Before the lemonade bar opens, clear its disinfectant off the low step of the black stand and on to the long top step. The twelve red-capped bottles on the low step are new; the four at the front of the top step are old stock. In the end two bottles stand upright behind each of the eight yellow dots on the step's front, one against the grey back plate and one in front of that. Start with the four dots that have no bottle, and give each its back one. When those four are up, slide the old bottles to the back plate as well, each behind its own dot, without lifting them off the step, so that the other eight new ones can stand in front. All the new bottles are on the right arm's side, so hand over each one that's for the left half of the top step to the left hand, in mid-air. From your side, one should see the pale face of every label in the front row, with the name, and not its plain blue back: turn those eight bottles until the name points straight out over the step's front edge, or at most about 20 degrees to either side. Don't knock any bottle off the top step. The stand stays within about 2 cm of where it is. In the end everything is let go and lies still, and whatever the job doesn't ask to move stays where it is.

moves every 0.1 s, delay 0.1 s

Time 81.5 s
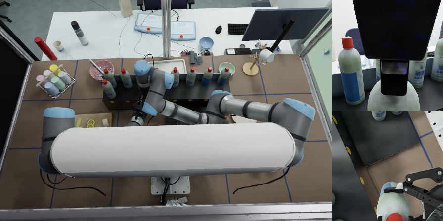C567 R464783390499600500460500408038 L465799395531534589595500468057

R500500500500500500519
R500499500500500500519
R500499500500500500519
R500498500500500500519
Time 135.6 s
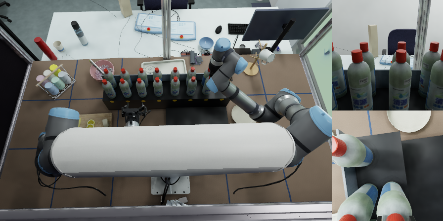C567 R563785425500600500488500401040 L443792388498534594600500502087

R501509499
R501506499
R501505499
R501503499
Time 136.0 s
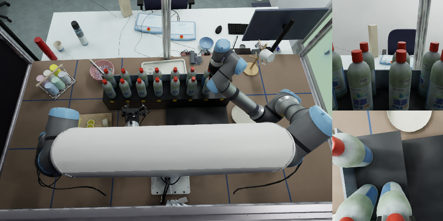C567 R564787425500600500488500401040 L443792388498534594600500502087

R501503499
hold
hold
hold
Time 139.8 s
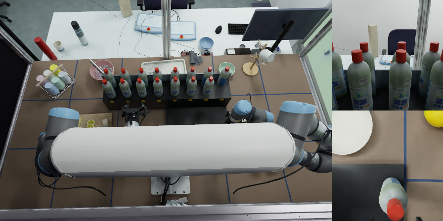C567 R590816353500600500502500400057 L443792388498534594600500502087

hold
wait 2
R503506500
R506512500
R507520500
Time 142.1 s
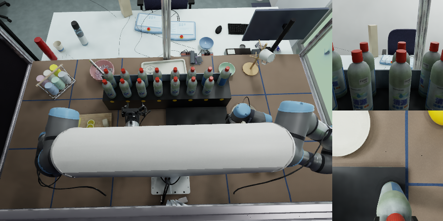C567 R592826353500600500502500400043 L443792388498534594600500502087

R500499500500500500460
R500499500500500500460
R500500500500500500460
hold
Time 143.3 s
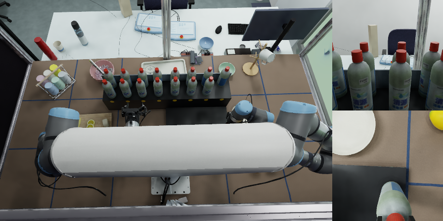C567 R592818355500600500509500400039 L443792388498534594600500502087

R501461522501461500490
R501467522501460500490
R501471523501459500490
R501473524500459500490
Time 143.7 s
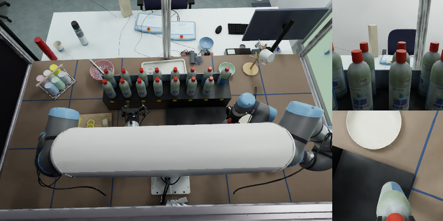C567 R592807361500600500543500410039 L443792388498534594600500502087

R501475524500458500490
R501476525500458500490
R501477525500458500490
R501477525500458500490
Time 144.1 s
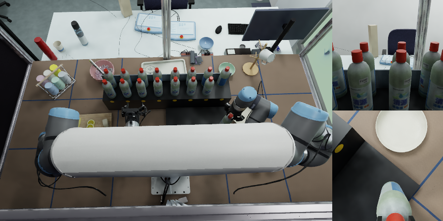C567 R592801367500600500571500430039 L443792388498534594600500502087

R501477525500458500490
R501477526500458500490
R501472532500448500490
R502467538500438500490
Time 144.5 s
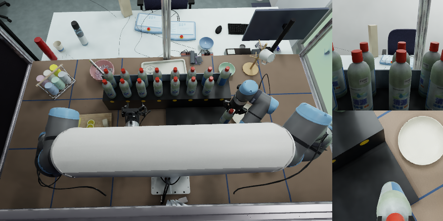C567 R592795373500600500592500460039 L443792388498534594600500502087

R502464545500429499490
R502463551500423499490
R502466556500419500490
R502470562500415500490
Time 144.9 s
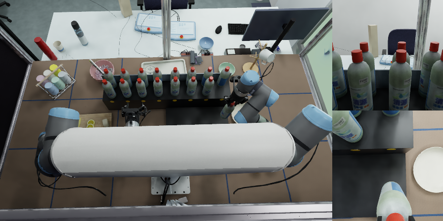C567 R593788381500600500600500507039 L443792388498534594600500502087

R502477567500412500490
R501483571500408500490
R501491576500405500490
R501497581500403500490
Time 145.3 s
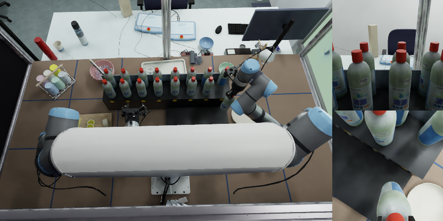C567 R593783394500600500579500562039 L443792388498534594600500502087

R501502584500414500490
R501506588500425500490
R501507581500443500490
R501507571500462500490
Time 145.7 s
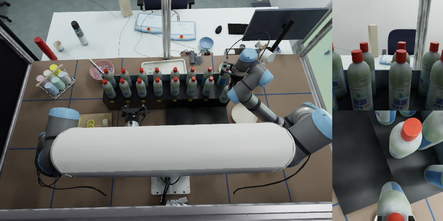C567 R592783410500600500528500596039 L443792388498534594600500502087

R501505549500478500490
R500503530501489500490
R500501516501495500490
R500500508
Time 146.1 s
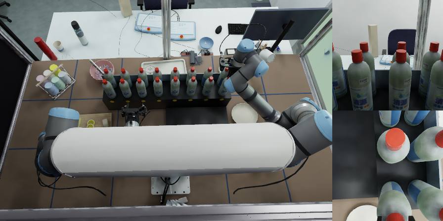C567 R592785424500600500503500600039 L443792388498534594600500502087

R500499505
R500499503
R500499502
hold
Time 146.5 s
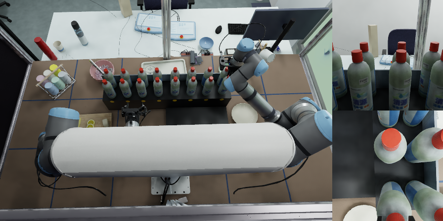C567 R592785425500600500502500600039 L443792388498534594600500502087

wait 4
R500504499
R500508499
R499509500
R499510499
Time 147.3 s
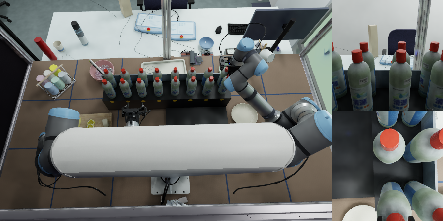C567 R592785426500600501502499600039 L443792388498534594600500502087

R500508499
R500506499
R500505499
R500504499
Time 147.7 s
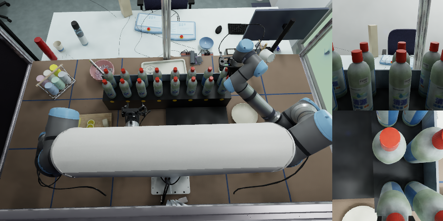C567 R592787426500600501502499600039 L443792388498534594600500502087

R500503499
R500502499
hold
hold
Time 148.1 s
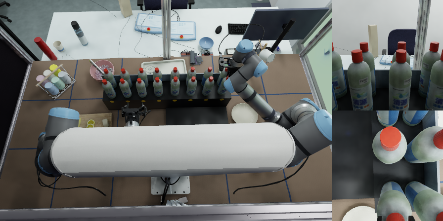C567 R592787425500600501502499600039 L443792388498534594600500502087

hold
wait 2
R500499500499500500519
R500499500499500500519
R500498500500500500519
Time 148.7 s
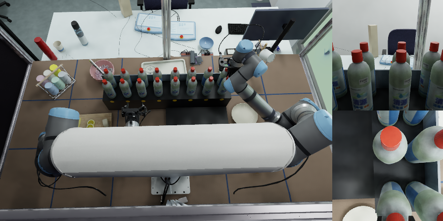C567 R592788425500600500502500600039 L443792388498534594600500502087

R500497501500500501519
R500490500500500501517
R501483499
R504473493
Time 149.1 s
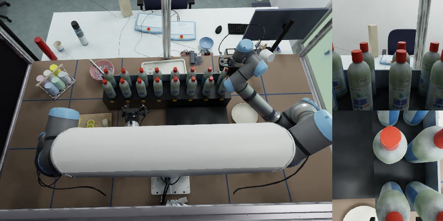C567 R592787425500600500502500600058 L443792388498534594600500502087

R507465488
R512464478
R517467469
R524475456
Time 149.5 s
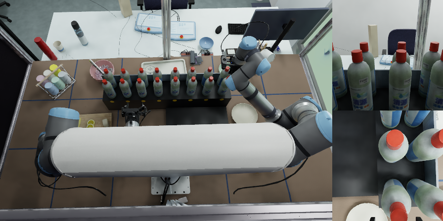C567 R594779423500600500502500600057 L443792388498534594600500502087

R530482445
R534489440
R534493439
R530495447
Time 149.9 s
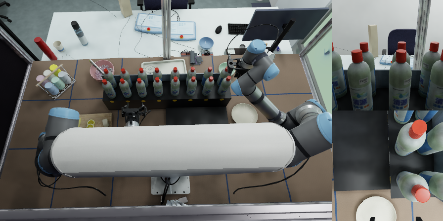C567 R601774411500600500502500600057 L443792388498534594600500502087

R525497454
R518498468
R511499480
R506499489
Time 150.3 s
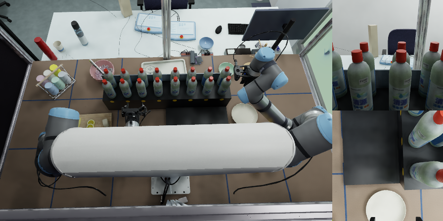C567 R607773400500600500502500600057 L443792388498534594600500502087

R503500494
R502500497
R501500498
hold
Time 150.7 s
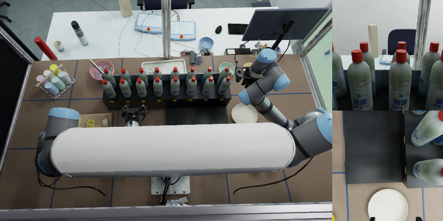C567 R608773398500600500502500600057 L443792388498534594600500502087

hold
hold
hold
hold
